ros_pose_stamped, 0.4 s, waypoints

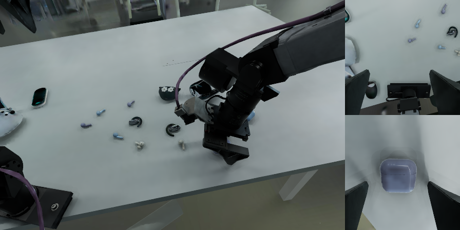R 214 -52 17, -4 31 -95, 100 5 -3, 87. L 276 439 313, 44 -1 -90, 0 -100 1, 87. Camera -85 -7 427, 68 21 -70, 19 -98 -10
right_pose: {position: {x: 0.2137, y: -0.0517, z: 0.0174}, orientation: {x: -0.683, y: -0.713, z: -0.100, w: 0.124}}
right_gripper: {position: 0.0870}
left_pose: {position: {x: 0.2762, y: 0.4392, z: 0.3125}, orientation: {x: 0.974, y: 0.000, z: 0.227, w: 0.005}}
left_gripper: {position: 0.0870}

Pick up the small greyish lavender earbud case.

right_pose: {position: {x: 0.2145, y: -0.0428, z: 0.0168}, orientation: {x: -0.683, y: -0.712, z: -0.104, w: 0.125}}
